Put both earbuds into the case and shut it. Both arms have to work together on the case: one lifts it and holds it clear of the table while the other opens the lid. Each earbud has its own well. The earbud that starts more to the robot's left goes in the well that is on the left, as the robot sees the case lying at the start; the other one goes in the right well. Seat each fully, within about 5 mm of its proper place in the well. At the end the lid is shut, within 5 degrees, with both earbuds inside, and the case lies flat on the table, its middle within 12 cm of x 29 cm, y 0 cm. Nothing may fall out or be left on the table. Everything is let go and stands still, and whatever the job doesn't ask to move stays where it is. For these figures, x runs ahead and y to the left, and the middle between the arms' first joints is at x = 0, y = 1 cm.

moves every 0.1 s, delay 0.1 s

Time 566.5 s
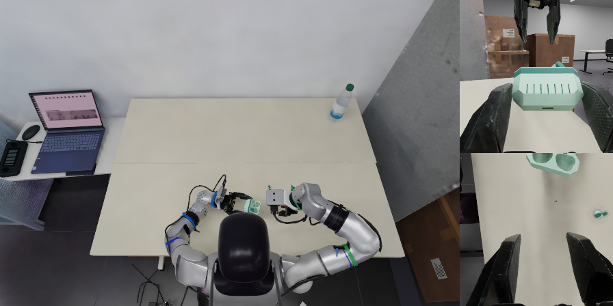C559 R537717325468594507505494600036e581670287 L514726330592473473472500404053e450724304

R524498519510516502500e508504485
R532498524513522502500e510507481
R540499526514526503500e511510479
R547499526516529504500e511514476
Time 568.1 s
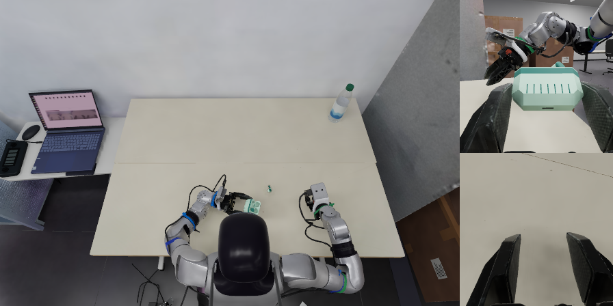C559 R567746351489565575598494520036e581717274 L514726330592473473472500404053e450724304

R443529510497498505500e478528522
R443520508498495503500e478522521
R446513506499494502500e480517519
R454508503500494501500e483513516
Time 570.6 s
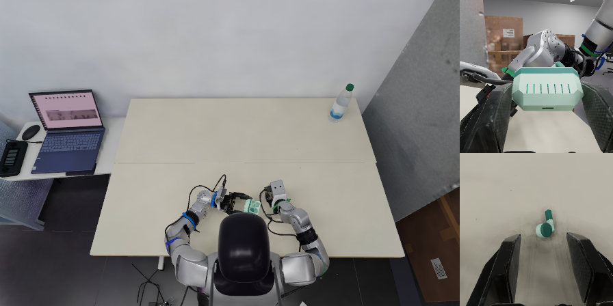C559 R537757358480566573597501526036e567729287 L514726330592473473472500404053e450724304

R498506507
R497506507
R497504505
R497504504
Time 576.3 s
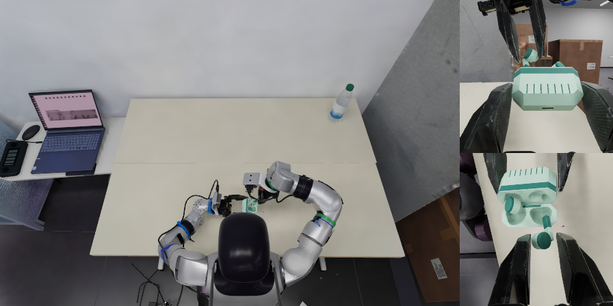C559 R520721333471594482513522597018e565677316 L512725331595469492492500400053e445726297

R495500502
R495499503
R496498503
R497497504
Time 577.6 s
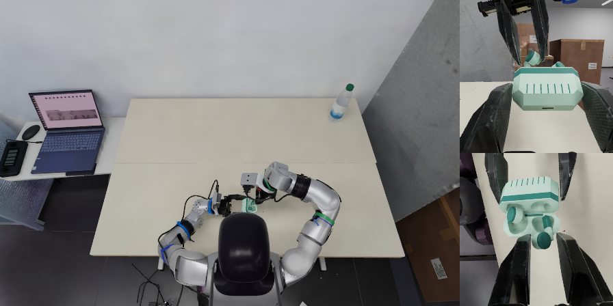C559 R519722334470594483514522596018e564676317 L512725331595469493493499400053e445726297

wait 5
R500499500
R499499500
R498500500
R499502500
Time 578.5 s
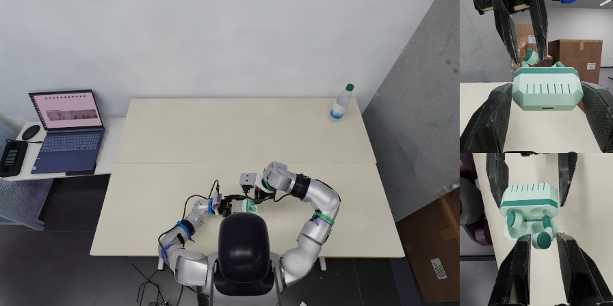C559 R518721334470594483513522597018e563676317 L512725331595468492492500400053e445726297

R498503501 L498501501
R498503502e497495500 L498501501
R499503503e497494500 L499501501
R499504502
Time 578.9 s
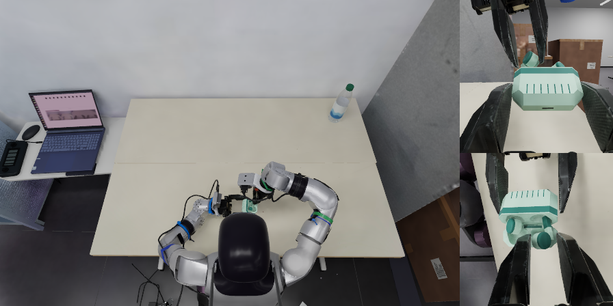C559 R516722334470594483513521597018e562676318 L512725331595469492492500400053e445726297

R498505501
R497504500
R498503499
hold
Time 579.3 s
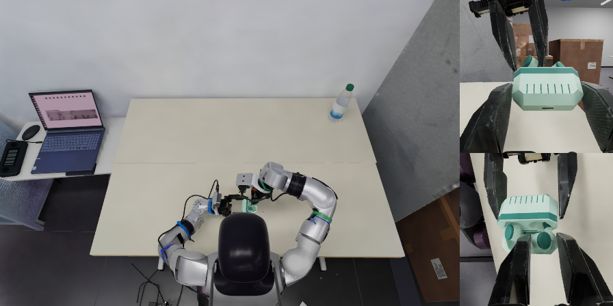C559 R515723334470594483513521597018e561675318 L512725331595469493492500400053e445726297

hold
R502501500
R502501500
R502501500
hold
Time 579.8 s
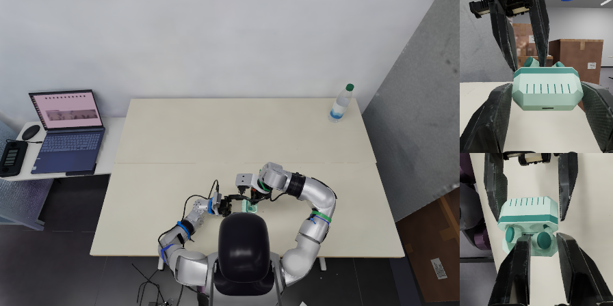C559 R515723334470594483514522597018e561676318 L512725331595469493492500400053e445726297

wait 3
R499500500
R498501500
R497502499
R496502499
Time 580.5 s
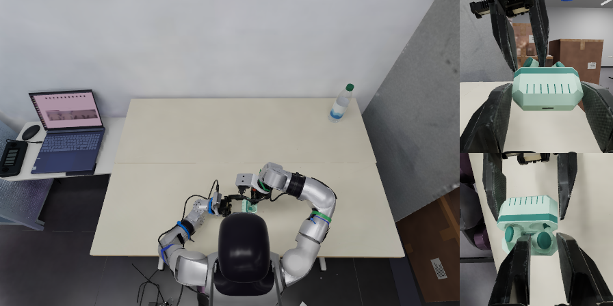C559 R515723334470594483514522597018e561676318 L512725331595469493492499400053e445726297

R497502499
R498501499
R498500500499500500514e499494499
R499500500499500500507e499494499
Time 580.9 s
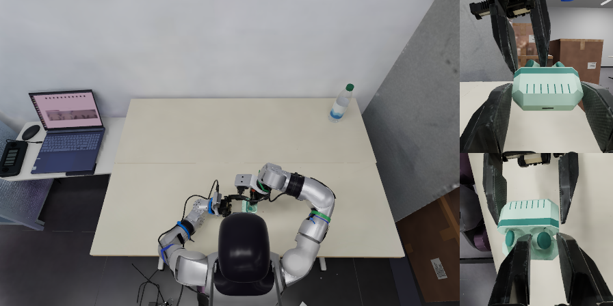C559 R514724334470594483514522597021e560676319 L512725331595469493492499400053e445726297

hold
hold
hold
hold
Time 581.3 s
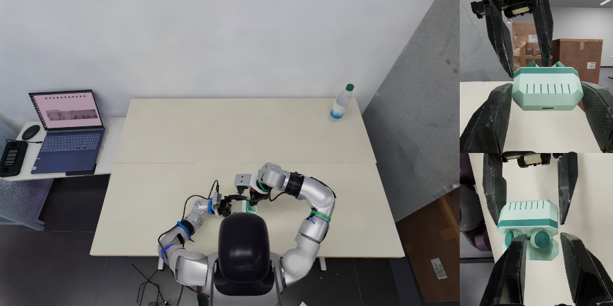C559 R514724334470594483514522596025e560675318 L512725331595469492492499400053e445726297

hold
R501499500
R502498500
R506494498502500502500
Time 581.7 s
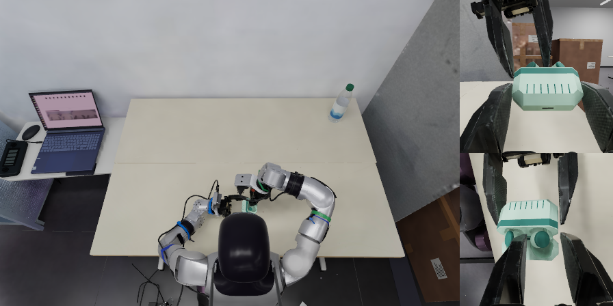C559 R515724334470594483514523596025e562675317 L512725331595469492492500400053e445726297

R509490498504499503500
R511490495508499507494
R511494493510498509494
R507496493509498508500
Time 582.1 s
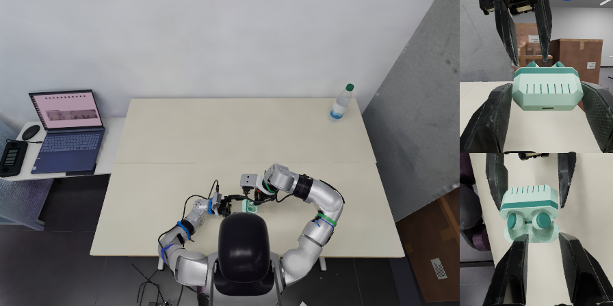C559 R519721333464593489515517597020e567675314 L512725331595469492492500400053e445726297

R503499494508497507500
R502502495508497507500
R504503496508498507500
R502502496508498507500
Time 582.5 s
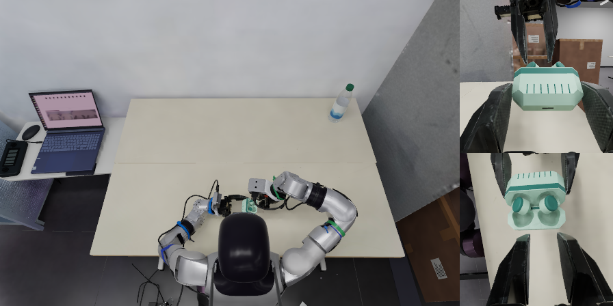C559 R521722331456590496512510599020e574677308 L512725331595469492492500400053e445726297

R500501498505498504500
R500503498504498504500
R501504498505499504500
R502504498504499504500
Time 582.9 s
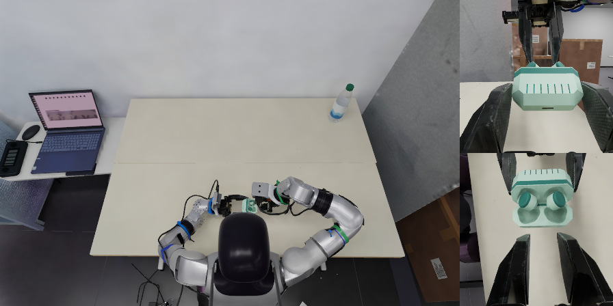C559 R522723329451587500510506599020e578678304 L512725331595469492492500400053e445726297

R500501500503499502500
hold
hold
hold
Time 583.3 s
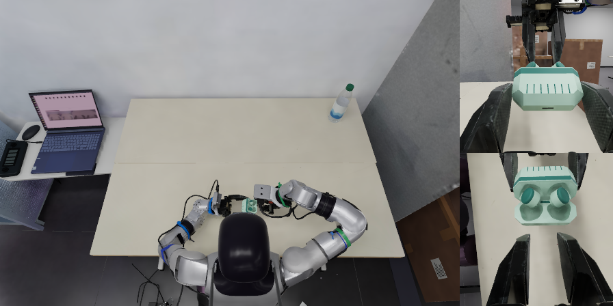C559 R522724329450586501509504599020e579679303 L512725331595469492492500400053e445726297

R500504501
R499508501
R497511502502500500500
R496513502
R494505501
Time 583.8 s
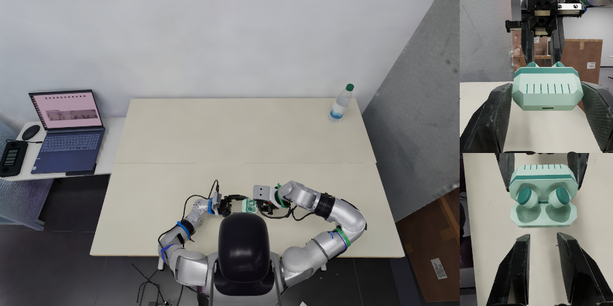C559 R521727330449586503509502600020e579680303 L512725331595469492492500400053e445726297

R492496501
R492490500
R491487501
R488485501
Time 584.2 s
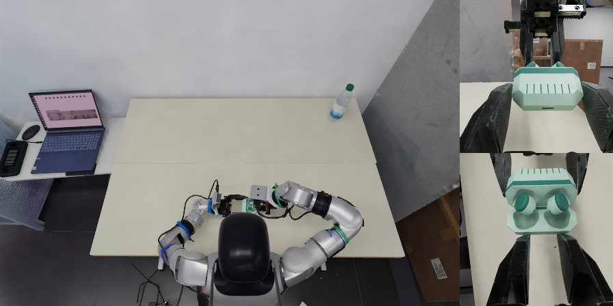C559 R520725330452588504510502599020e577679305 L512725331595469492492500400053e445726297

R487486501
R491488500
R501492500
R504492500
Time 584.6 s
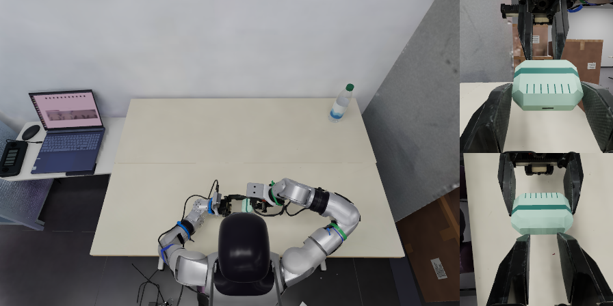C559 R516721331450586504509501600020e576678307 L512725331595469492492500400053e445726297

R507492500
R505495500
R503497501
hold
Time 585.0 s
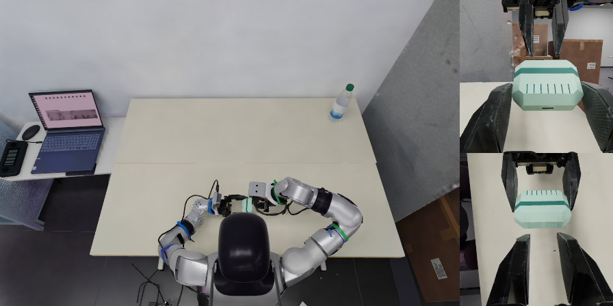C559 R518719330450586503509502600020e576677306 L512725331595469492492500400053e445726297

hold
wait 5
R505498501 L500505501500500503490
R510496501501501500500 L501509501501499506490
R519499505502504503500 L501518503501499512490
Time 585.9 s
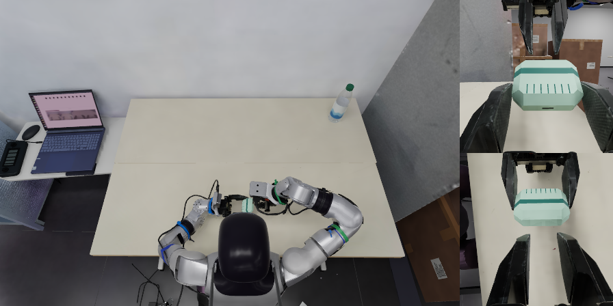C559 R521718331450586505511501599020e579677302 L512727331596472492492500400053e445725298

R525503506502506505500 L501526505501498517490
R530510510503509508500 L502531506501498519490
R528514513504509509500 L502533506500497520490
R520513510503507508500 L501525505500498515490
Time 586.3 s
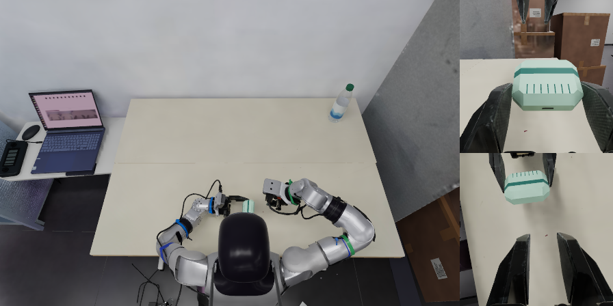C559 R531722334445583512523501597020e583678294 L513735332599491493493500400053e444724299

R518513512504507508500 L500526504500498516490
R521515513504509509500 L501528505501498518490
R517512510502507506500 L500522505501498514490
R510506507502504505500 L501523504501498515490
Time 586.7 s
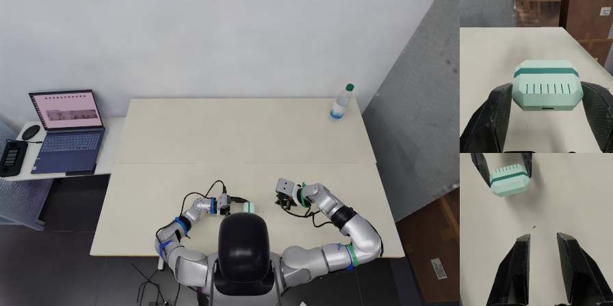C559 R539727338440577521533500594020e585678288 L514744333599511495495500400053e443722300

R507505505502503504500 L500524505501498515490
R506505503501503503500 L500521504501499514490
R503503502 L499519503500498511490
L500517503500498509490
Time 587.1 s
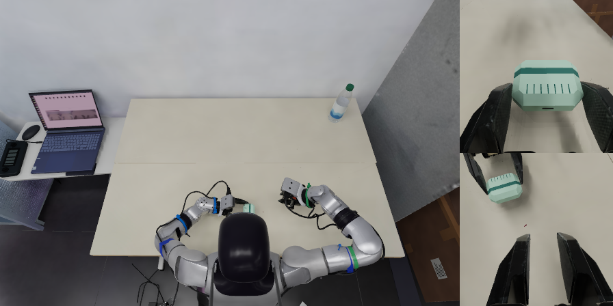C559 R541728339438575524536499593020e586679287 L514751334596526496496500400053e443721302

R500502499 L500515503500499508490
R500502499 L500512504500499506490
R500502498 L498510504500499504490
L498510503501499503490
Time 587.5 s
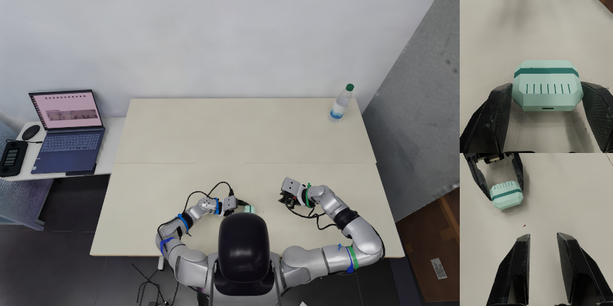C559 R541728339438575525536499593020e586679287 L515755335594533497497499400053e444721303

L499509503
L499507502
L499506502
L498506502
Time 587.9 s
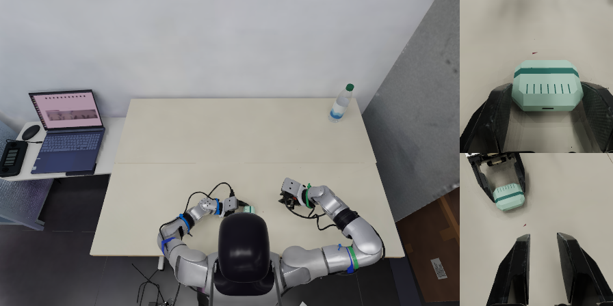C559 R541728339438575524536499593020e586679286 L514758335594535498497501400053e445722303

L499504502
L499502501
L499500501
L499500501
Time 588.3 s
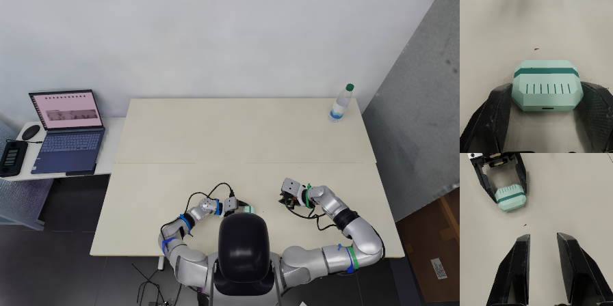C559 R541728339438575524536499593020e586679286 L514759335594535498497501400053e446722303

L499500501500499500527
L499500501500499500527
L499500500500499500519
hold
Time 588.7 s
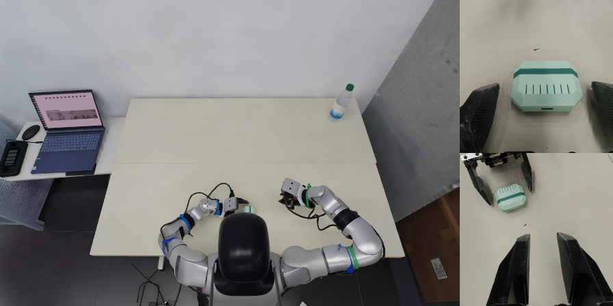C559 R541728339438575524536499593020e586679286 L514759335594535498497501400079e446722303

hold
hold
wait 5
L495493501
L491487501
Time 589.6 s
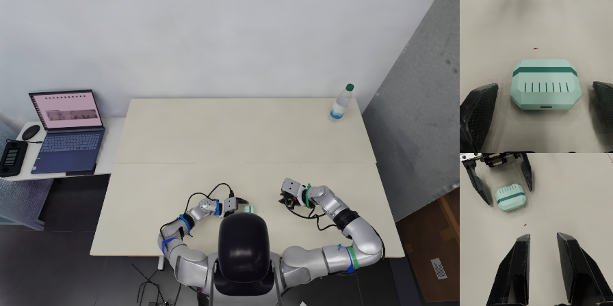C559 R541728339438575524536499593020e586679286 L514759335593535498498501400079e444721302

L485475501
L484464500
L486466499
L491472498
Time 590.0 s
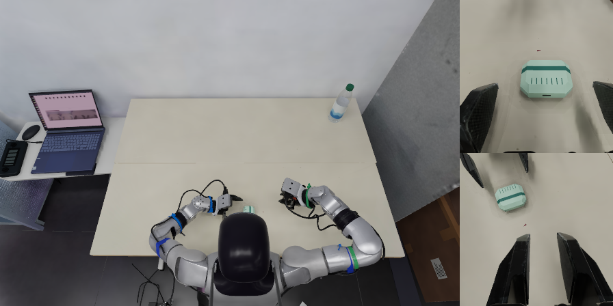C559 R541728339438575524536499593020e586679286 L507750336593537499499501400079e439716301

L497483500
L499491501
L501496502
L501497502
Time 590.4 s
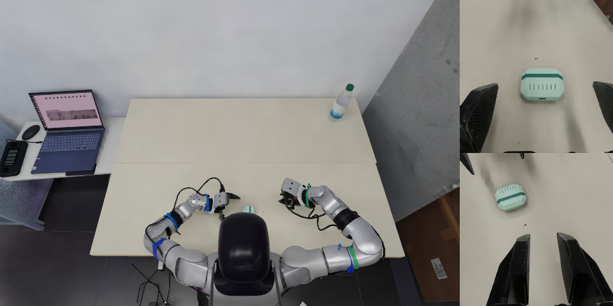C559 R541728339438575524536499593020e586679286 L506747335593536499498501400079e436713301

L501497502
L501497502
L500498502
L500499501
hold
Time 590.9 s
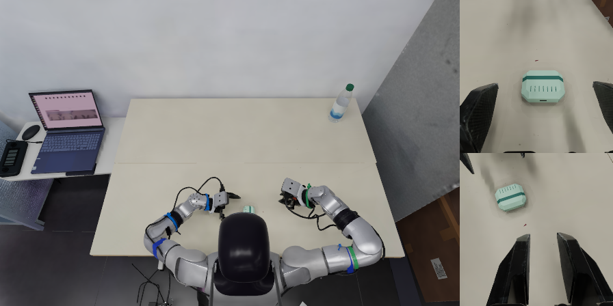C559 R541728339438575524536499593020e586679286 L506746336594535499498501400079e436713301

hold
hold
hold
hold
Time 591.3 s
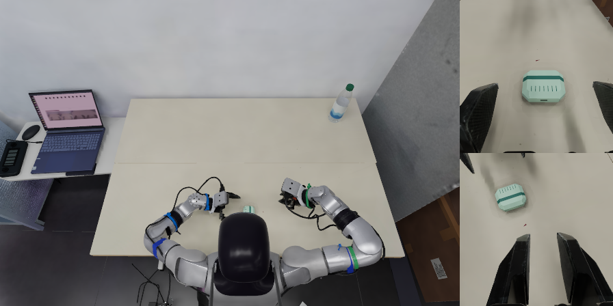C559 R541728339438575524536499593020e586679286 L506746336594535499498501400079e436713301

hold
hold
hold
hold
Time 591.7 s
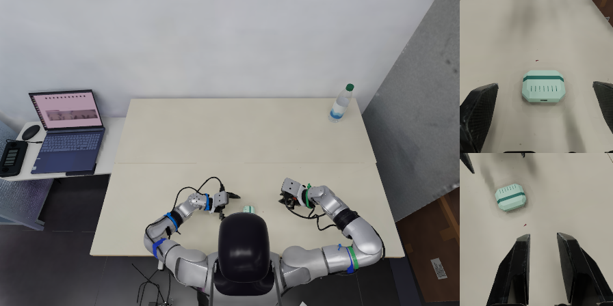C559 R541728339438575524536499593020e586679286 L506746336594535499498501400079e436713301

hold
hold
hold
hold
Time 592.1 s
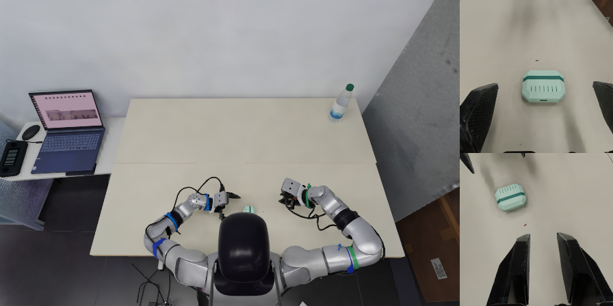C559 R541728339438575524536499593020e586679286 L506746336594535499498501400079e436713301

done
